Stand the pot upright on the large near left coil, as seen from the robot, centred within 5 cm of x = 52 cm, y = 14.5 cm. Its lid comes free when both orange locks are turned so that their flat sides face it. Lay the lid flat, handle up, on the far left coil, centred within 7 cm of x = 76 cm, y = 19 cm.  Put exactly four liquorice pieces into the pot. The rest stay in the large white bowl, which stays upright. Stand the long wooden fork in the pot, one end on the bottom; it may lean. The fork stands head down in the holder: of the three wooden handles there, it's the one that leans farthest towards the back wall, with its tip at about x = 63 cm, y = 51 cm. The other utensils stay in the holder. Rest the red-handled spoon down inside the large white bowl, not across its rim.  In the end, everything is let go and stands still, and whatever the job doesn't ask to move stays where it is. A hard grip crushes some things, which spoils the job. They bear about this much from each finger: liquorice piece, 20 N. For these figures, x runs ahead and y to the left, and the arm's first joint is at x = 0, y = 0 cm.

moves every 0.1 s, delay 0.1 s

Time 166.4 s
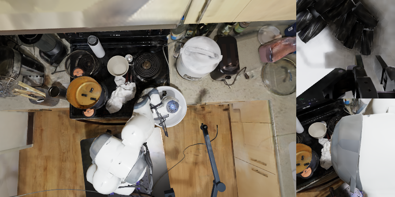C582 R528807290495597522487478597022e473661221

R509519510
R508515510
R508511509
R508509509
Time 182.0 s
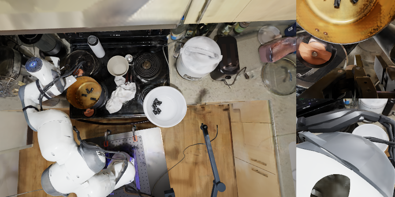C582 R369756313485599502428490432025e436655213

R467492498496486510505
R464492499496485511500
R460492500496483512500
R467492500496486510500
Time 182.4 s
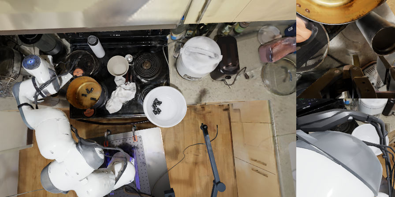C582 R358754314475597498441483421030e434657216

R464492501496484511500
R459490501496482512500
R467491501496486510500
R463490502496484512511
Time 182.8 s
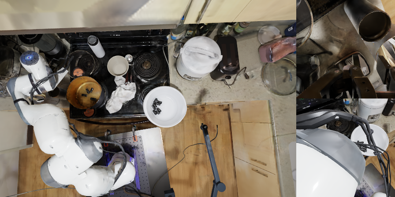C582 R348752314467594493456478413030e432660220

R459490502496482513511
R466490501496485511509
R462490502496484512500
R458488502496483514500e496526531
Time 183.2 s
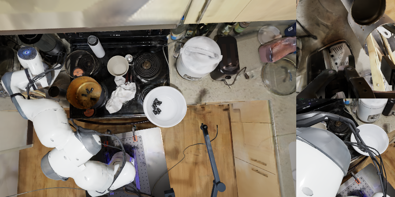C582 R338751315460591488471475408041e430665226

R466489502496486512500e498522527
R462490503496485513500
R459490502496483513500
R463490501496485512500
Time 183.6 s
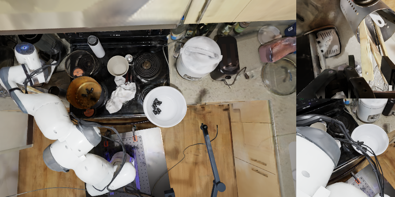C582 R328750316454587481488473405041e427671232

R461498499496487511500
R463505497496489510500
R464509494497490509500
R468507494497492508500
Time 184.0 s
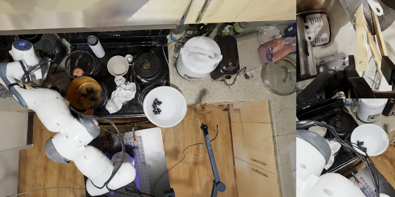C582 R318753315451583475501472404041e424678237

R474506493497494506500
R480504494497497505500
R484502495497498504500
R487501496498499504500
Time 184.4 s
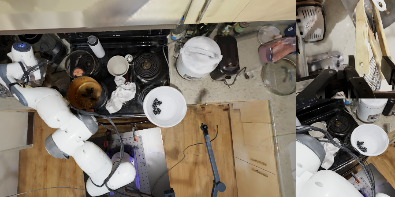C582 R312758313450582472506470405041e421683240

R488500497498499504500
R489499497499500504500
R488499498499500504500
R488499498499500504500
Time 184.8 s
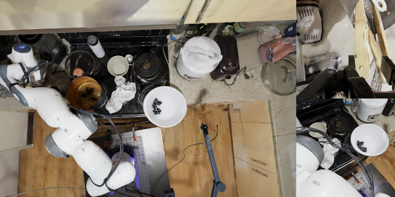C582 R311760312450582471506470405041e420684240

R489499497499500504500
R491496499499500504500
R492494499499500504500
R494493500499500504500
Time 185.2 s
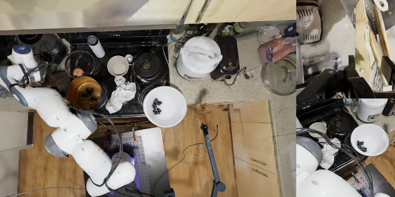C582 R309762311450582471507470405041e419685241

R494492500499500504500
R494492500499501504500
R494492500499501503500
R495493500
R498495500
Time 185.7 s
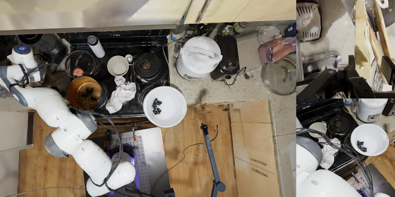C582 R308761311449581471507470405041e419685241

R499497501
hold
hold
hold
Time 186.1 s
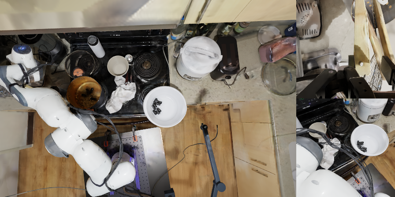C582 R308760312448580471507470405041e419685241

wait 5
R498504498
R495509496
R491514494
R489517494
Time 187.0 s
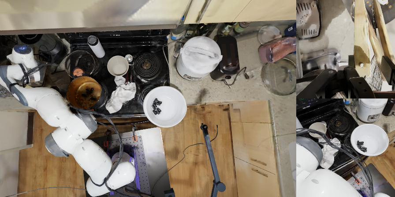C582 R307761311448580469507468405041e419686241

R490514496
R490514497
R491512498
R492511498
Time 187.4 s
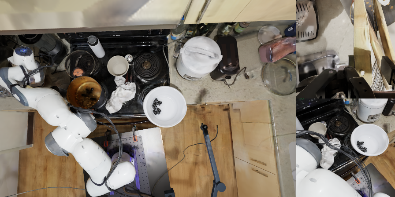C582 R305765309448579469507468406041e418688242

R493508499
R494507499
R494507499
R493508499
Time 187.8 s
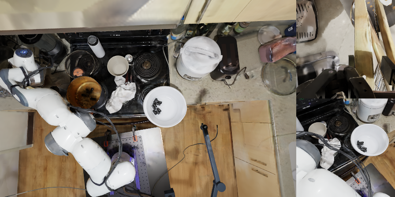C582 R303767308448579469507468406041e417689242

R493508499
R493508499
R495506500
R496504501
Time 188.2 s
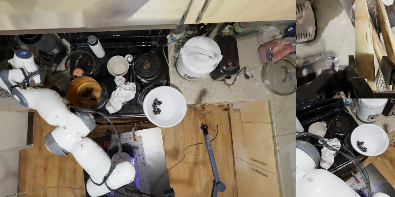C582 R302769308448579469507468406041e416689242

R497502501
R497502501
R497502501
R497502501
R498502501
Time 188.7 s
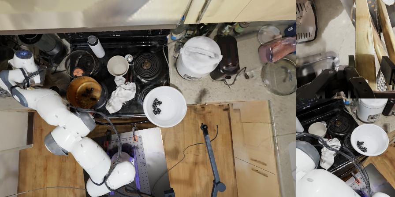C582 R301769308447579469507468405041e416690242

R500502501
R501502502501500499460
R502502502501500499460
R503502502501500499462
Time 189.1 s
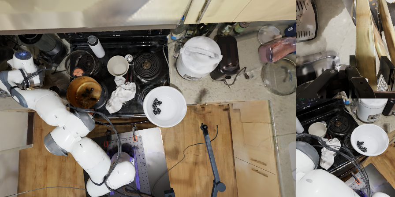C582 R301770308447579470507469405028e416690241

R502501501500500499472
R502501501500500499472
R502501501500500499472
R502501500
R502501500
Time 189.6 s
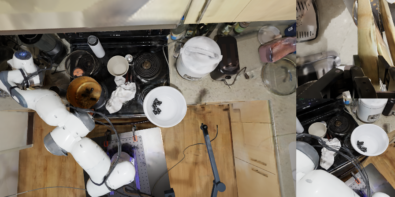C582 R301770308448580470507469405028e415690241

R502501500
R502501500
R502501500
R502501499
R502501499
R501501499
R501501499
R501501499
R501501499
R501501499
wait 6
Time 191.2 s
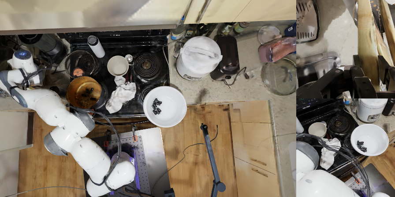C582 R301770308448580470507469405028e416689242

hold
R506497498500500503490
R512492498501501506490
R518486497502501509490
R522479496502502511490
R521469494504502511490
R517460493505502510490
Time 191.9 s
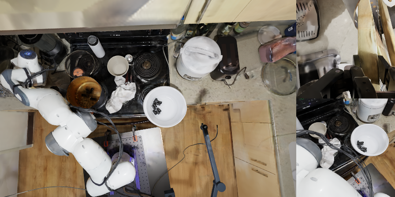C582 R306768309443577471508470405028e420686241

R511451490505502510490
R508446489505502509490
R506443489505502509490
R505442490505502508490
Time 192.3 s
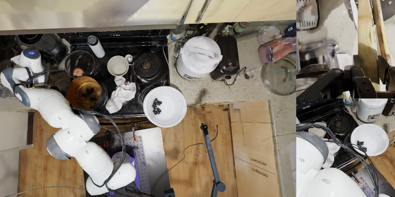C582 R308757309439574473509473404028e425678238

R503441490505502508490
R502440490505501507490
R502439489505501507490
R502438488504500507490
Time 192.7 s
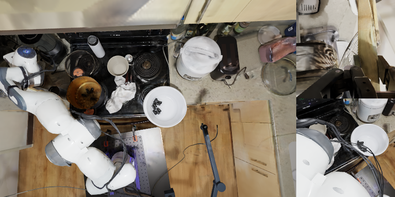C582 R308742309435573477509478403028e428672234

R502437487503500506490
R502435487502500506490
R502431487502500504490
R500426487501500504490
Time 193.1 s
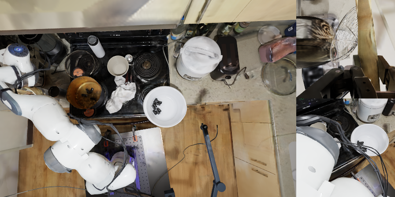C582 R309727308434572480511482402028e430667229

R509437483503498497490
R519451479506496491490
R528478477508495485490
R532498477509494483490
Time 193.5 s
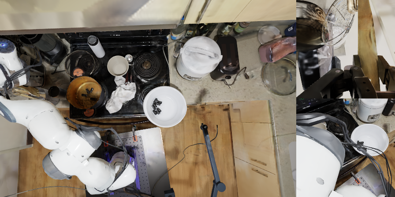C582 R314713304441578480513485402028e431664225

R525505481508496487490
R527514479508496486490
R531519477508495484490
R527514478507496486490
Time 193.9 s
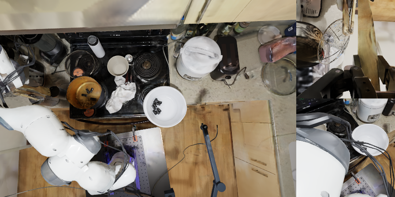C582 R322719300456588483517490402028e431661221

R529514476508495486490
R532515475509495485490
R528512477507496487490
R530514475508495486490
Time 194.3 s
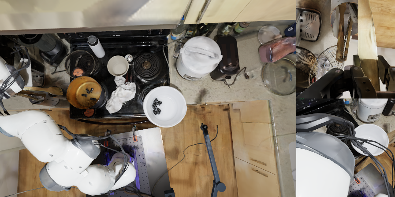C582 R330725296472595487521493402028e432658217

R533516474509494484490
R528513476508495487490
R529516475508495487490
R531519475508495486490
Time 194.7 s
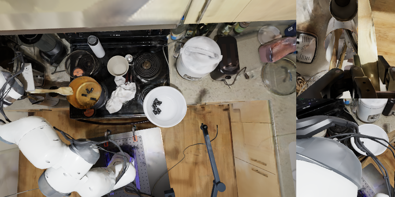C582 R338732292488599493526496403028e432656213

R530518477507495487490
R529523478507495488490
R529527481506495490490
R529531482506496490490
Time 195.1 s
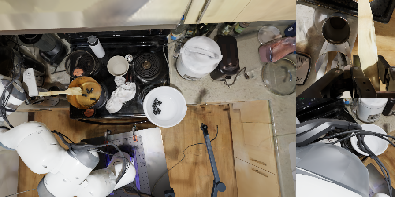C582 R347740289503600498530497405028e432655210

R520522486506497494490
R515525490505497498490
R513529493505498501490
R514535495505498501490
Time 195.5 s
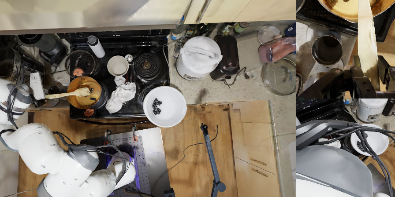C582 R353750287511599500532496405028e433654209

R511527494504498502490
R510528495503498502490
R508530497503499503490
R508533499503499503490
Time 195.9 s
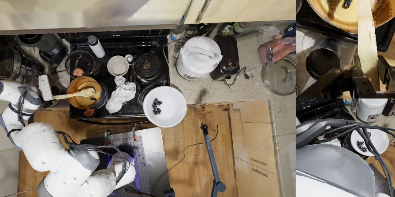C582 R358760287513599501532497405028e433654209

R506530499503499504490
R503527499502499504490
R501522499502499504490
R500517499502499504490
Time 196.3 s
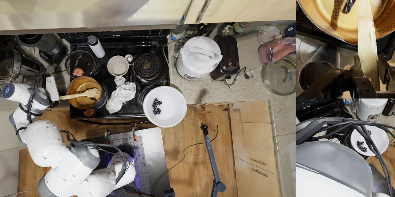C582 R362770288513599501532497405028e433655211

R499514499502499504490
R498511498502499504490
R497507498503499504490
R496506498503499504490
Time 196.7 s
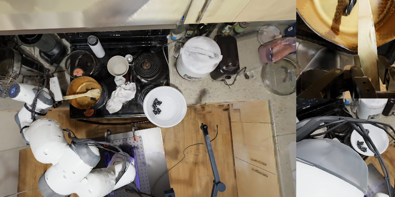C582 R363774288513599501533497406028e432656212

R497506498502499504490
R497507498502500504490
R497508498502500504490
R496505498502500504490
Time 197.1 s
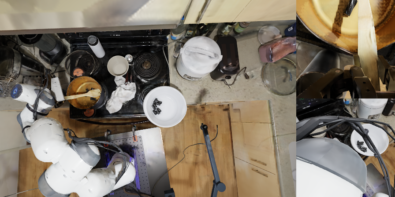C582 R363776288513599502532497405028e432656213

R495503498502499504490
R495501497502499504490
R495500497502499504490
R495500497502499504490
R495500497502499504490
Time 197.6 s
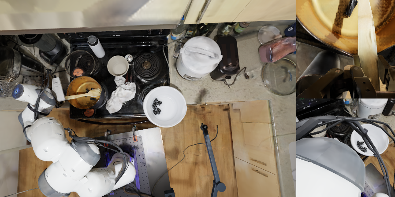C582 R363777289513599502533498405028e432656213

R496499497502499503490
R497497496
R499496496
R500496497
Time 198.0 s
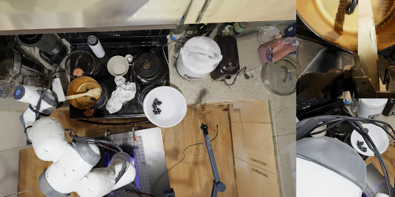C582 R362778288510599504533500406028e432656213

R500496498
R501497499
hold
hold
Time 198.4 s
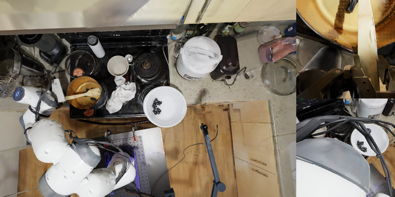C582 R362777288510599504534501406028e433656212

hold
hold
hold
R500501500499501500516
R500500500499501500516
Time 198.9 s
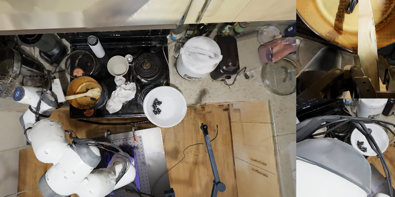C582 R362777288510599504534501406028e433656212

R499500500499501500516
R499501500499501500509
hold
hold
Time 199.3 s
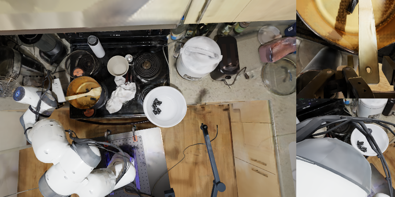C582 R363777288510599504533501406044e433656212

hold
hold
hold
hold
